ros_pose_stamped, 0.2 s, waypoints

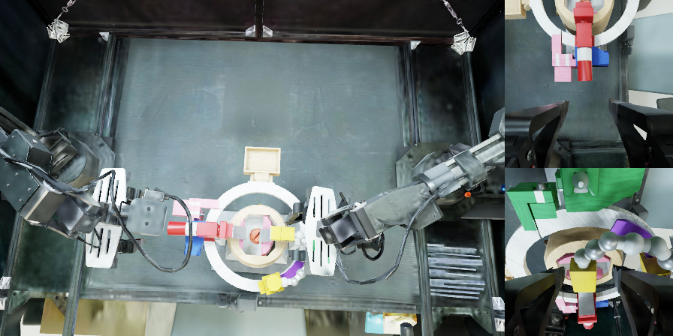R -177 -75 250, -3 40 -92, -100 4 5, 48. L -174 190 323, -1 -33 -94, -100 3 0, 44. Camera -254 -10 1008, 27 1 -96, 4 -100 0
right_pose: {position: {x: -0.1766, y: -0.0752, z: 0.2500}, orientation: {x: -0.676, y: 0.708, z: 0.157, w: 0.130}}
right_gripper: {position: 0.0479}
left_pose: {position: {x: -0.1737, y: 0.1904, z: 0.3235}, orientation: {x: 0.686, y: -0.708, z: 0.118, w: 0.118}}
left_gripper: {position: 0.0439}

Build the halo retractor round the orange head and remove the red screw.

right_pose: {position: {x: -0.1752, y: -0.0760, z: 0.2498}, orientation: {x: -0.676, y: 0.709, z: 0.154, w: 0.129}}
right_gripper: {position: 0.0338}
left_pose: {position: {x: -0.1735, y: 0.1904, z: 0.3235}, orientation: {x: 0.686, y: -0.708, z: 0.118, w: 0.118}}
left_gripper: {position: 0.0445}
